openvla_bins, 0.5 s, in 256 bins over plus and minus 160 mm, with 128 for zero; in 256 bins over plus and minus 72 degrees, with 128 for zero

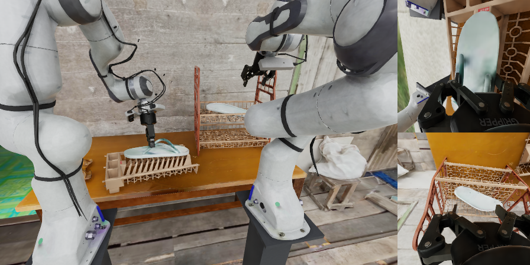R 262 -224 863, -8 62 78, -98 9 -16, 88. L -224 72 860, 15 98 -11, -33 15 93, 79. Camera 535, 0 -92 -40

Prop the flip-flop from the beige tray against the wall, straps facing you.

128 128 128 128 128 128 255 129 112 121 128 128 128 109
